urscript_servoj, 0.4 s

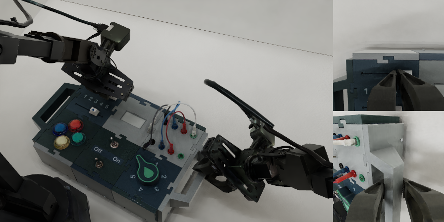R joints 44 25 29 80 28 -28, 253 92 71, -1 66 -75, 2 -75 -66, 21. L joints 13 -3 50 -3 24 14, 304 365 101, 30 6 -95, 1 -100 -6, 0. Camera -84 -16 795, 49 28 -83, 50 -86 0
servoj([0.7633, 0.4433, 0.5059, 1.3908, 0.4839, -0.4875]) # right
rq_move(174) # right
servoj([0.2328, -0.0604, 0.8782, -0.0442, 0.4269, 0.2446]) # left
rq_move(255) # left

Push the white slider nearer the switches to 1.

servoj([0.7683, 0.4545, 0.4966, 1.3688, 0.4818, -0.4827]) # right
rq_move(255) # right
servoj([0.2109, -0.2346, 0.9733, -0.0268, 0.5009, 0.2111]) # left
